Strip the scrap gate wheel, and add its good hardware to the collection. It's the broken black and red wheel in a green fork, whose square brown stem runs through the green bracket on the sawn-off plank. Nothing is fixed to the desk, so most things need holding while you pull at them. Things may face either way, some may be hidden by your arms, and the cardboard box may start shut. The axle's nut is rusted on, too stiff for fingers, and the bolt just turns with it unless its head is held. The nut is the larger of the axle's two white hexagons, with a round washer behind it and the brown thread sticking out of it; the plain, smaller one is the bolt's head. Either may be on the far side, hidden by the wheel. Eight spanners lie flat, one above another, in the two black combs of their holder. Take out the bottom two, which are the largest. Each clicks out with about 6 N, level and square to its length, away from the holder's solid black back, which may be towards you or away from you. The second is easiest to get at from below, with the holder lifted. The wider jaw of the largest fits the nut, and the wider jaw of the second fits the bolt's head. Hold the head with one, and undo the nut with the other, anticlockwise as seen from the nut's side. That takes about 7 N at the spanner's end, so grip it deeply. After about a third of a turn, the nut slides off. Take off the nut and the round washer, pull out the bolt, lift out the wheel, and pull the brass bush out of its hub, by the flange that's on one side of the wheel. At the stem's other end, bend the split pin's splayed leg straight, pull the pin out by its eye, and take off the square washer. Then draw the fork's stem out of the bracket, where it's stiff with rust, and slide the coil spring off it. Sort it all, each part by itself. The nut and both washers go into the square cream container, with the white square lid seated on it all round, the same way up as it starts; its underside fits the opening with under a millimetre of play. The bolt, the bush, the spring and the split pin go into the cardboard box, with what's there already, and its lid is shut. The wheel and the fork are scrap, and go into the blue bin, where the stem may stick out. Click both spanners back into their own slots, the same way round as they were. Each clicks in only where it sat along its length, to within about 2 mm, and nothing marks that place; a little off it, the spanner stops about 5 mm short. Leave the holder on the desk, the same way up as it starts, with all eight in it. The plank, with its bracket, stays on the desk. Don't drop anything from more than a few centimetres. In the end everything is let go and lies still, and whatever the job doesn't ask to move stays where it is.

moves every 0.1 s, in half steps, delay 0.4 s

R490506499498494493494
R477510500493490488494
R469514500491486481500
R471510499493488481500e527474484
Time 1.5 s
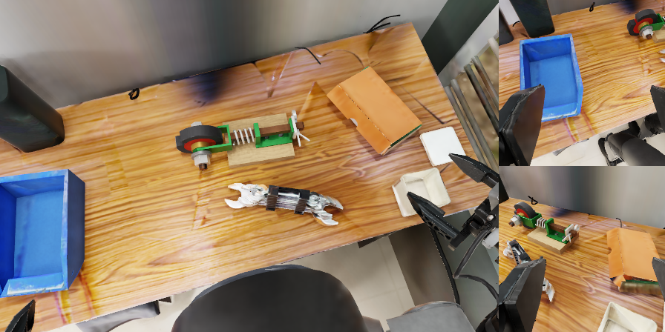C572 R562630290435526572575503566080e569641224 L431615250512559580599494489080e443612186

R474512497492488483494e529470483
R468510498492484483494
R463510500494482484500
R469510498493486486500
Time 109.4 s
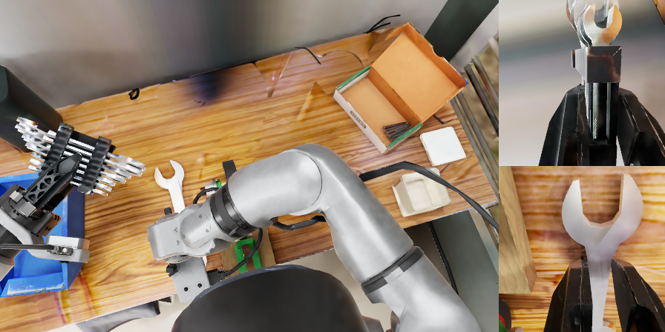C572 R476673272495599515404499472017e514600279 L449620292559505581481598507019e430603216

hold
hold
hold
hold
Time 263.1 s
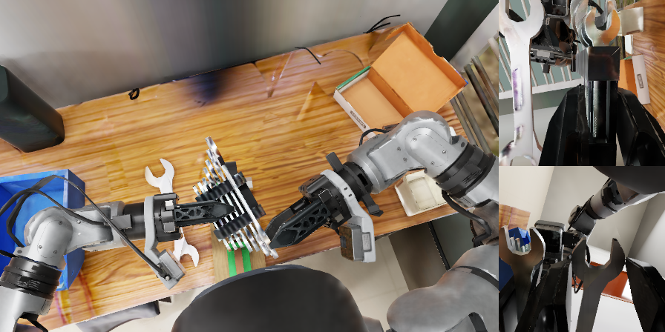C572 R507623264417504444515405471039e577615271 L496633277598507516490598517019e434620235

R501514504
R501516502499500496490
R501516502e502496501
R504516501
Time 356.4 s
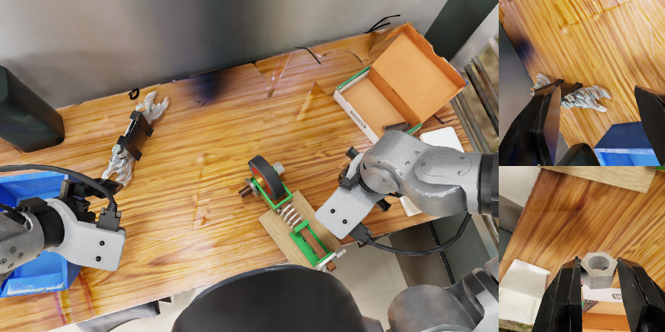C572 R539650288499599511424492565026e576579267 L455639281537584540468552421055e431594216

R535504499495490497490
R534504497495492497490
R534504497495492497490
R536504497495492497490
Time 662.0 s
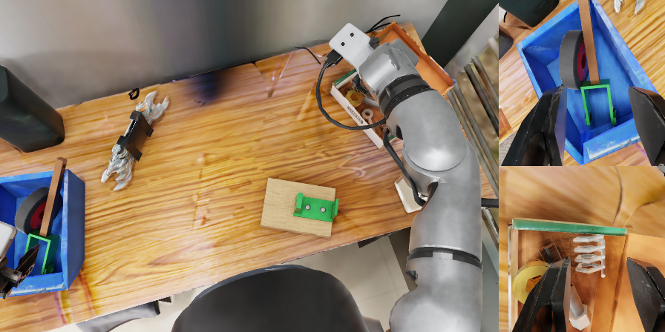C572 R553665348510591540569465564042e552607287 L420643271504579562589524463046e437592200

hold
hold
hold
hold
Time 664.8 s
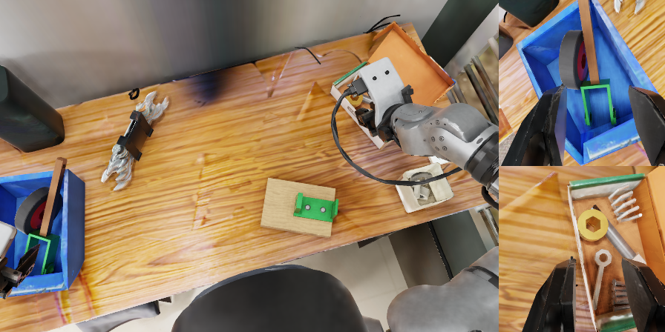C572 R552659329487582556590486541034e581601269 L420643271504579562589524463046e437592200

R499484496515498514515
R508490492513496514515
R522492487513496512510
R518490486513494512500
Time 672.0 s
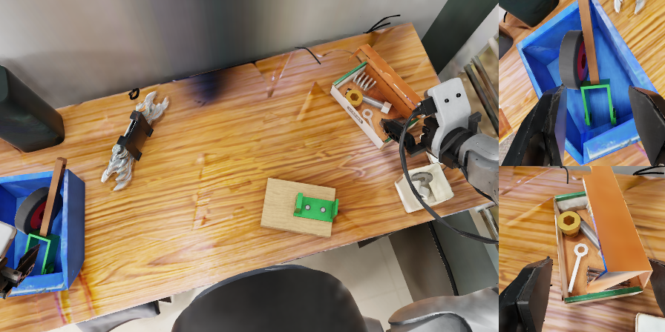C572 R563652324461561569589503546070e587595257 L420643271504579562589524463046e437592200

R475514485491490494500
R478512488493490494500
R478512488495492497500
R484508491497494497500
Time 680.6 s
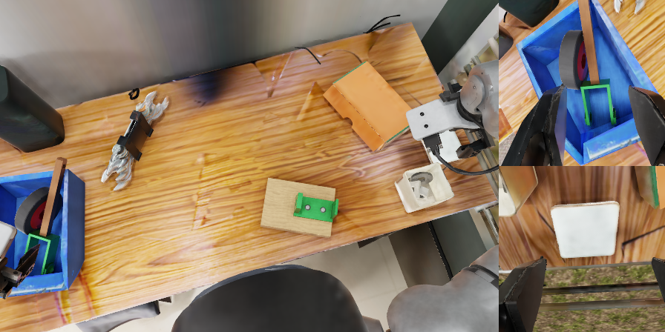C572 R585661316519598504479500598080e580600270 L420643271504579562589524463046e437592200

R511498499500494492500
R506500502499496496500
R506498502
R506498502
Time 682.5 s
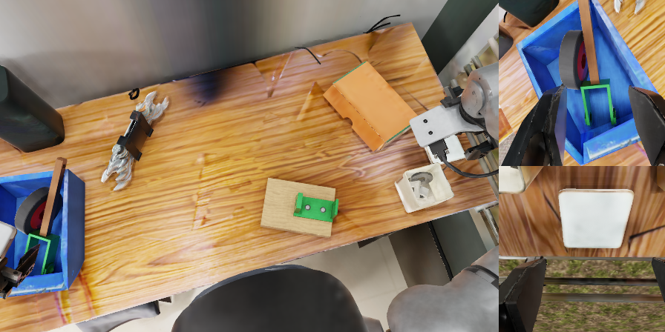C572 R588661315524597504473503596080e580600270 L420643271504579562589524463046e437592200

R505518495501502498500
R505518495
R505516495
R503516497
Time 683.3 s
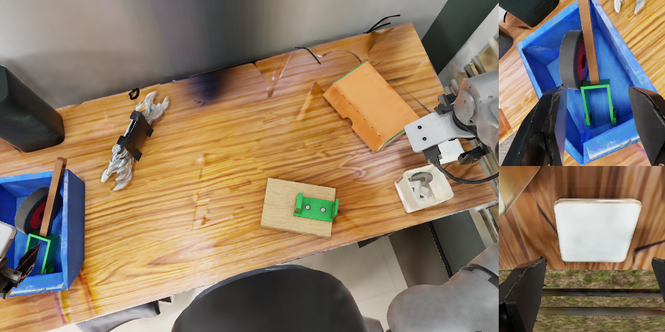C572 R588667315524597505473502596080e580602271 L420643271504579562589524463046e437592200

R505514497
R505514495
R503514495
R503514495
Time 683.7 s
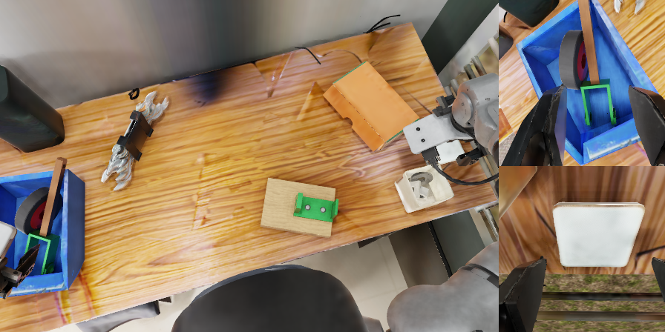C572 R588668315524597505473502596080e580603271 L420643271504579562589524463046e437592200

R505514497
R505512495
R505508495
R503506495
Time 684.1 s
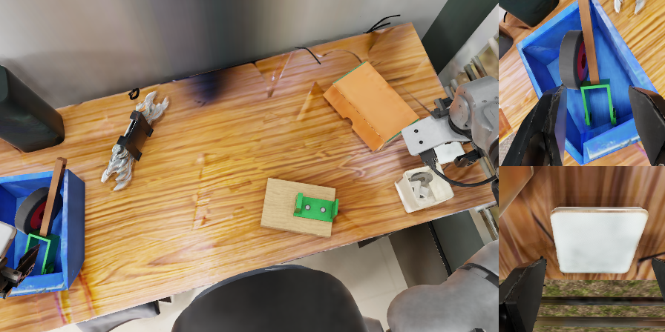C572 R588670315524597505473502596080e579604271 L420643271504579562589524463046e437592200

R503504495
R503504495
R503502495
R503502495
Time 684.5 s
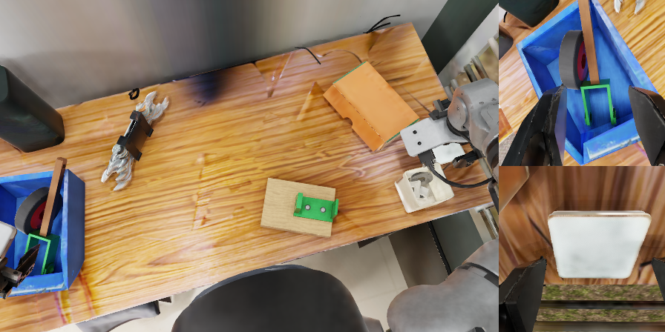C572 R588672315525597505474502596080e579605272 L420643271504579562589524463046e437592200

R503502495
R503502495
R503502495
R503502497
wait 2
R502504499
R502508499
R502508499
R500510500
R500512500
R500510500
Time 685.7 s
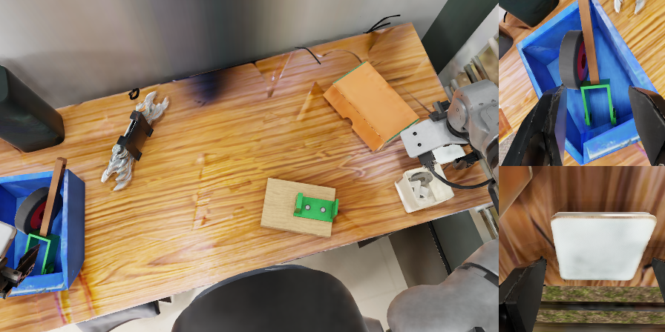C572 R589672315525597504474503596080e579606271 L420643271504579562589524463046e437592200

R500500500
R500500500
hold
hold
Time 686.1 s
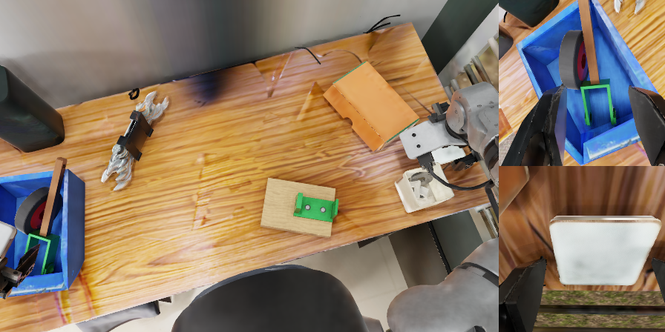C572 R589673315525597504474502596080e579606272 L420643271504579562589524463046e437592200

hold
hold
R498500501502500501494
R498500501502500501494
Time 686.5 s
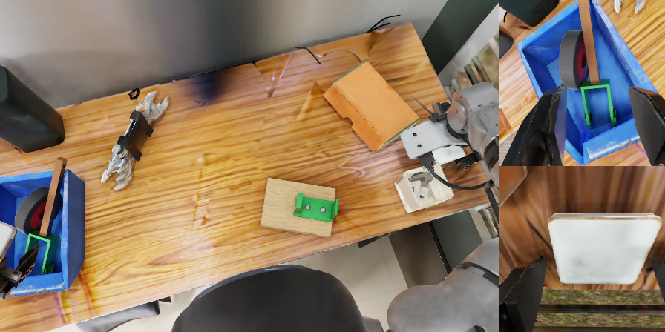C572 R589673315525597504474502596080e579606272 L420643271504579562589524463046e437592200

R498500501500500500488
R500500500500500500488
R500500500500500500488
R500500500500500500488
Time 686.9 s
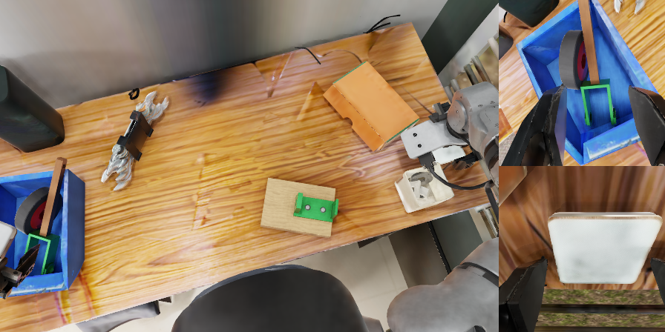C572 R589674315525597505474502596076e579606272 L420643271504579562589524463046e437592200

R501500498500500500488
R501500498500500500488
R500500500500500500494
R501500498500500500494
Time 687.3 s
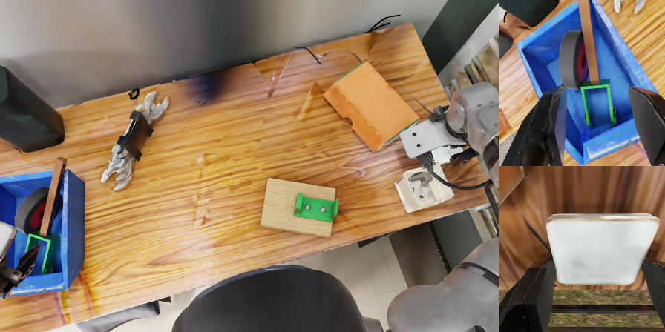C572 R589674315525597505474502596064e579607272 L420643271504579562589524463046e437592200

R501500498500500500494
R500500500500500500504
hold
hold
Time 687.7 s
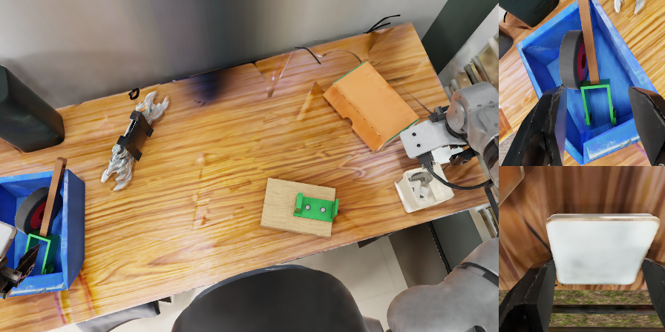C572 R589674315525597505474502596063e579606272 L420643271504579562589524463046e437592200

R501468498
R502436499
R499412502
R495410505
R482428489498498506500
R474444472495498509500
R467468468495496509500
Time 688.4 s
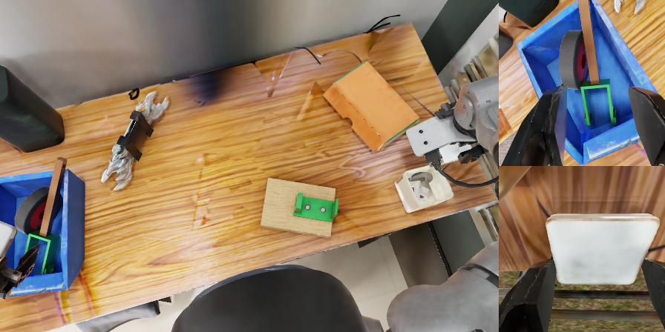C572 R590667315527596504474503596063e580603270 L420643271504579562589524463046e437592200

R468484473495498509500
R470496473495498509500
R474498472496500507500
R474496472496498507500
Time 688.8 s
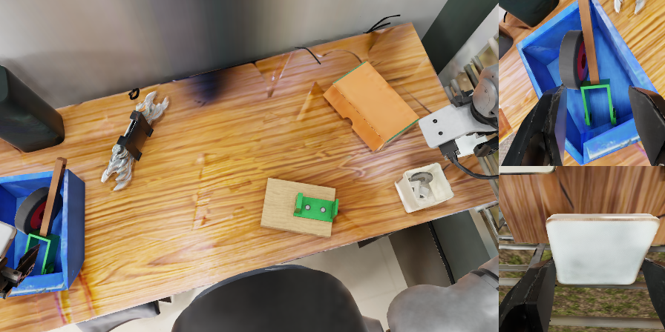C572 R589655312525597503473504596063e582596267 L420643271504579562589524463046e437592200

R480496482498498506500
R480496482498500506500
R480496480498500506500
R480496476496500507500
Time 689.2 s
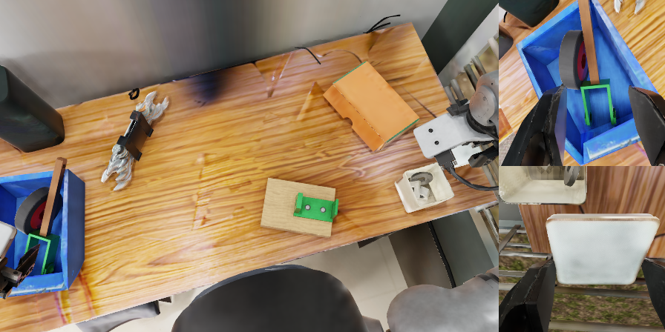C572 R585654307522598499471507596063e583593264 L420643271504579562589524463046e437592200

R480498476496500507500
R480498480497500505500
R482498481498500506500
R485498486
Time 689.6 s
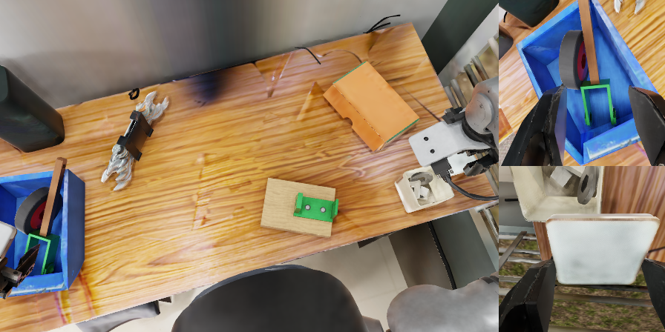C572 R582654303519598497470508595063e584591262 L420643271504579562589524463046e437592200

R487498486499500504500
R487498486
R489498487497500503500
R491498487
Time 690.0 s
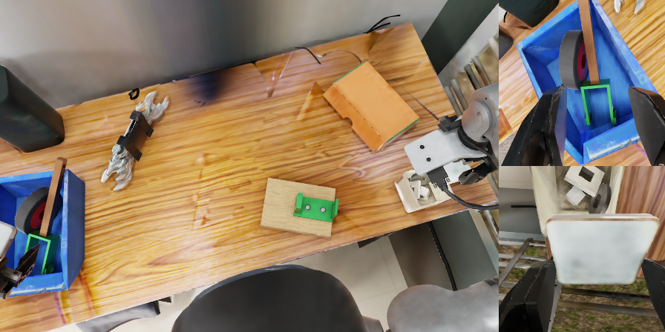C572 R579654300517598495469510595063e584589260 L420643271504579562589524463046e437592200

R491498487
R491498487497500503500
R490498489
R490500489
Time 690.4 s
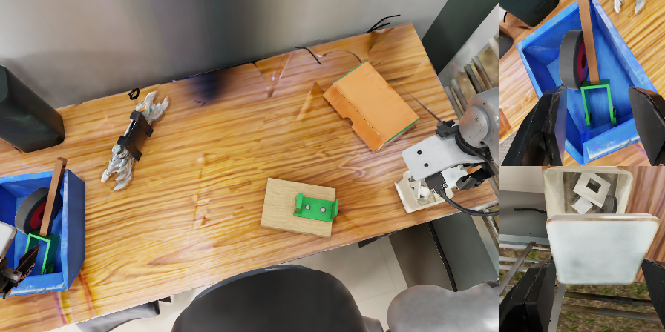C572 R578653298516599494469510594063e585588259 L420643271504579562589524463046e437592200

R491498487497500503500
R492498490
R490498489
R491500487
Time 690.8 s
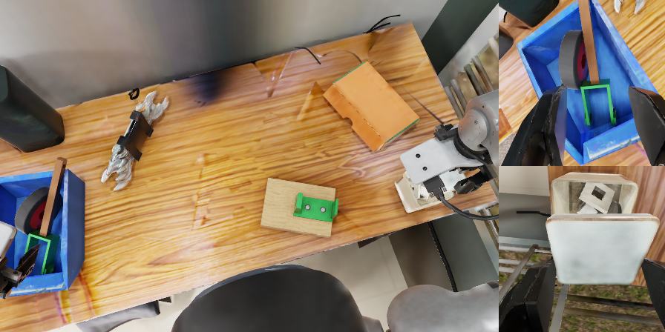C572 R576653296515599493468511594063e585588259 L420643271504579562589524463046e437592200

R493498488499500504500
R492498490
R492500492
R494500492
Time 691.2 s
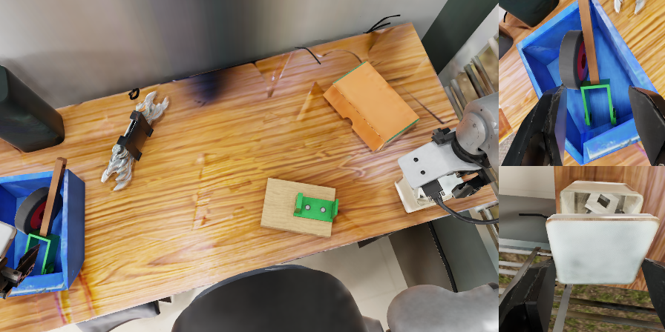C572 R575653294514599492468512594063e585587258 L420643271504579562589524463046e437592200

R497500495
hold
hold
hold
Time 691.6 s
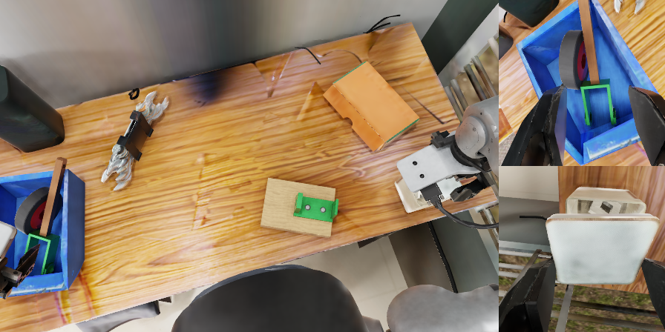C572 R574653293512599492467512594063e585586257 L420643271504579562589524463046e437592200

hold
hold
hold
hold
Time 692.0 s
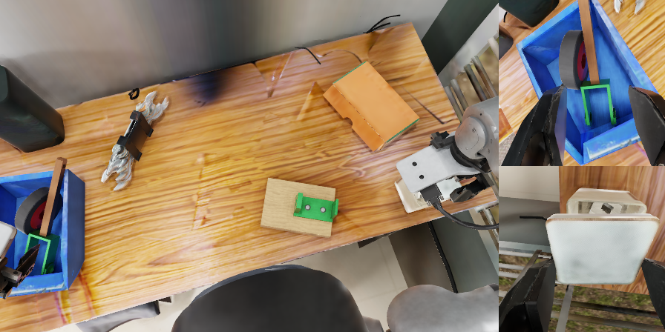C572 R574653293512599492467512594063e585586257 L420643271504579562589524463046e437592200

hold
hold
hold
R500504500
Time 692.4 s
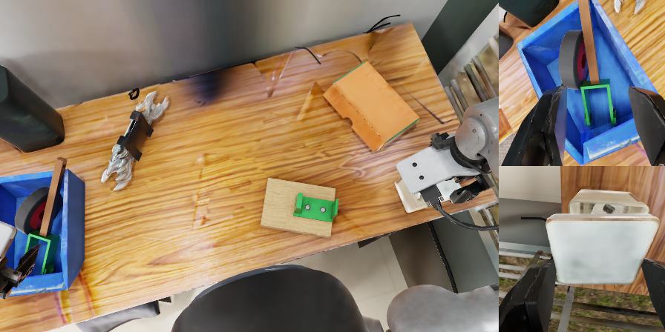C572 R574653292512599492467512594063e585586257 L420643271504579562589524463046e437592200

R500506500498502499500
R500508500
R498510501
R499510502
R499512502498502499500
R501512502
R501512502498504499500
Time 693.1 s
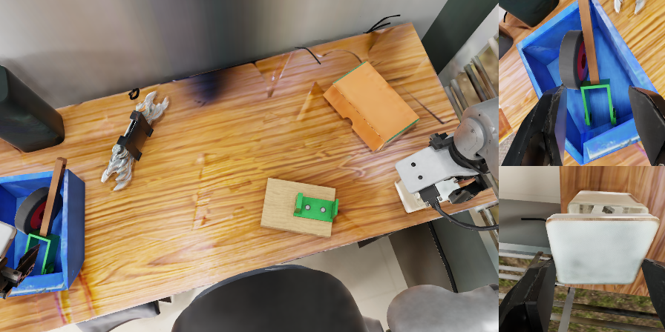C572 R574654292512599491468512594063e585587257 L420643271504579562589524463046e437592200

R504510501
R502508499
R502508499
R502508499
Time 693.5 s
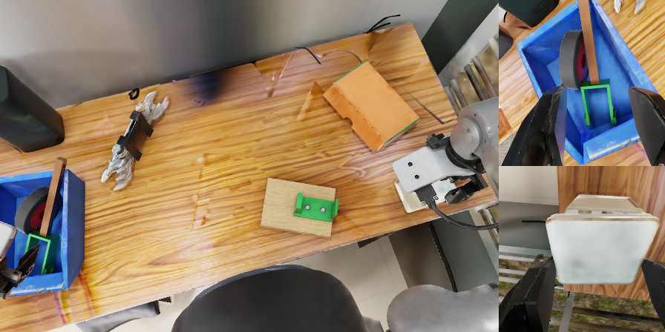C572 R573655293511599490469513594063e585588258 L420643271504579562589524463046e437592200

R501510498
R502510501
R502508501
R502506501
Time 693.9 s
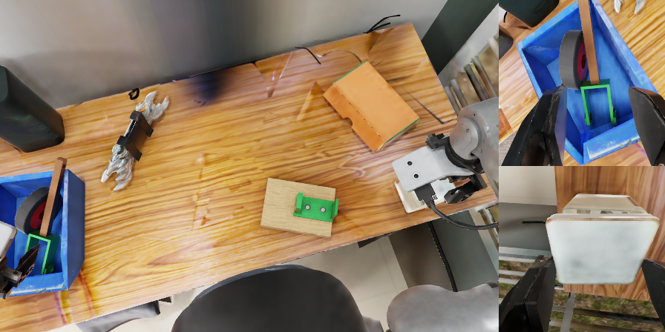C572 R573656293511599490470513595063e585588259 L420643271504579562589524463046e437592200

R502504499
R502504499
R502504499
R502504499
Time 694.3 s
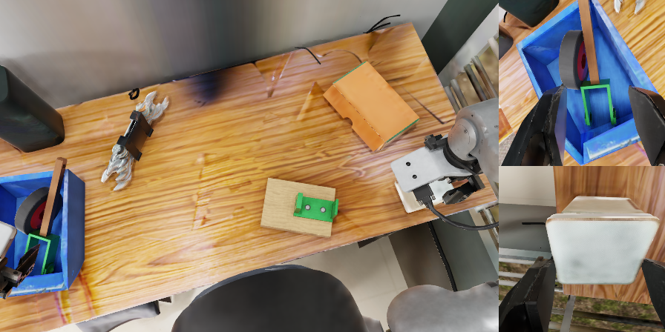C572 R573657293511599490470513595063e585588259 L420643271504579562589524463046e437592200

R502504499
R502504499
R502504499
R502504499
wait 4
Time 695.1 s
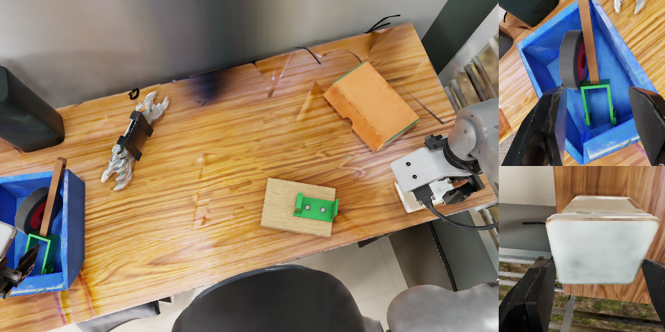C572 R573657293511599490471513595063e585589259 L420643271504579562589524463046e437592200

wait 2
R499500502
hold
R501502502
R501500502
R503500505
R503500505
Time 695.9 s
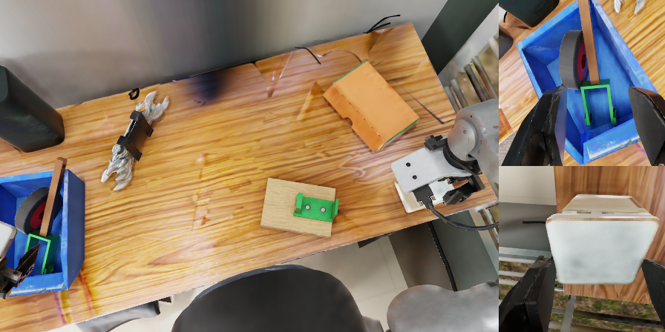C572 R574657293512599490471513595063e585589259 L420643271504579562589524463046e437592200

R503500505502500499500
R501500502
R501500502506500502500
R500500500508500502500
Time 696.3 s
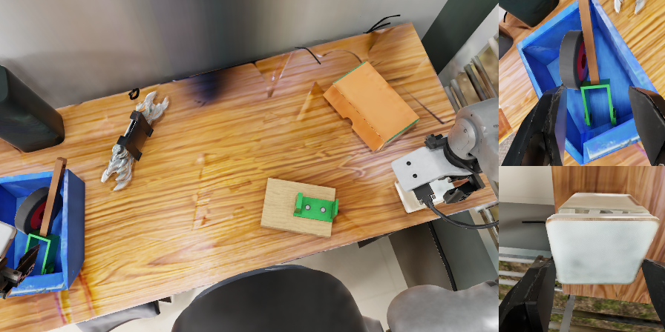C572 R574657293512599490471513595063e585589259 L420643271504579562589524463046e437592200

R500500500510500503500
R498500499510500503500
R498502499509502505500
R498500499511502505500
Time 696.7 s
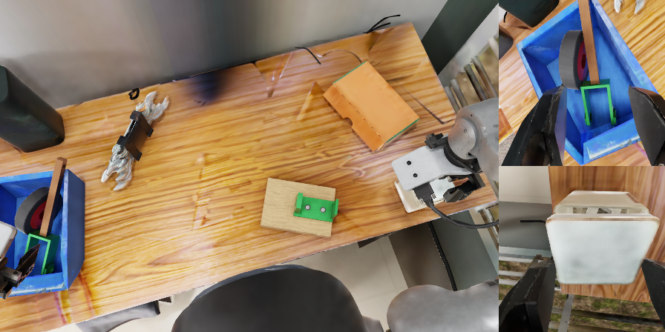C572 R575658294512599492471512595063e585589259 L420643271504579562589524463046e437592200

R498500499507502504500
hold
hold
hold
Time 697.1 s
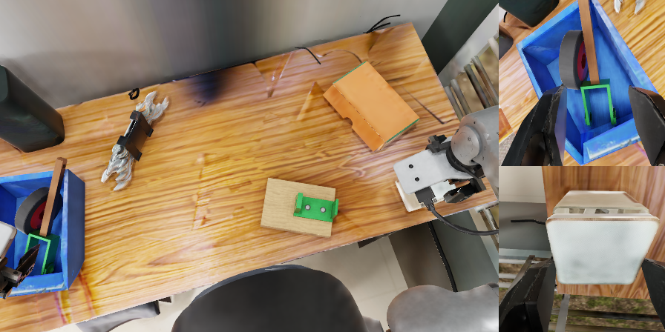C572 R575658294511599498470505595063e585588258 L420643271504579562589524463046e437592200

R499500498
hold
hold
hold
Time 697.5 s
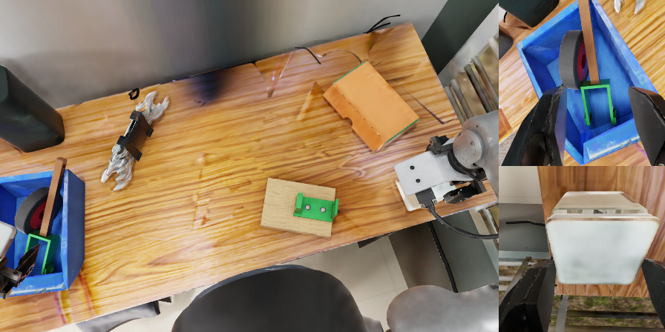C572 R575658295510600500471503596063e585587257 L420643271504579562589524463046e437592200

R501498498501500498500
hold
R501500498501500496500
R502500501502500494500
R501500502502500492500
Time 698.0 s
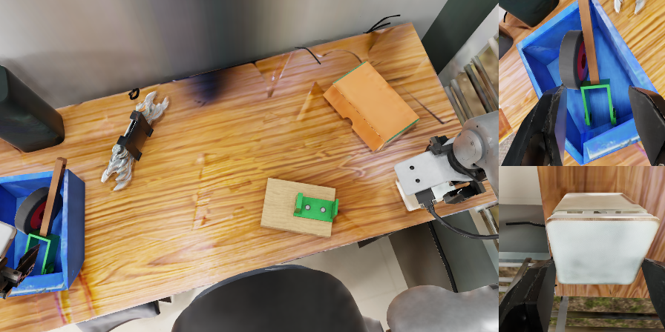C572 R575658294509600500471503596063e585587257 L420643271504579562589524463046e437592200

R503500503502498492500
R501500504502498492500
R499500504503498490500
R497500505505498489500
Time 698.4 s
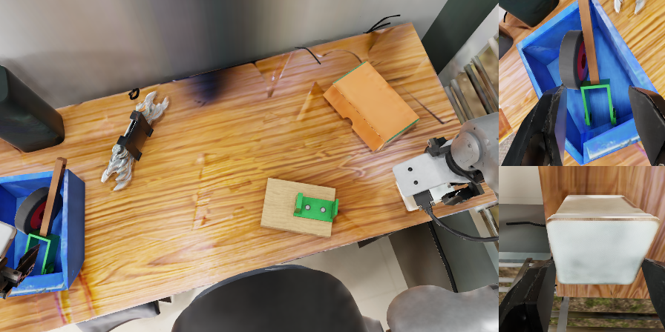C572 R574659294511599500471503596063e585587257 L420643271504579562589524463046e437592200

R499500504505498489500
R499502504505498489500
R499502504503498488500
R499502504503500488500
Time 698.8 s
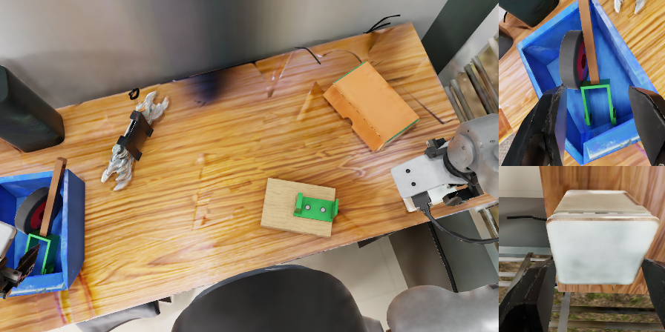C572 R575659294515599501471503596063e585587257 L420643271504579562589524463046e437592200

R499504504503500488500
R498500506504498493500
R498498506503498495500
R497498503
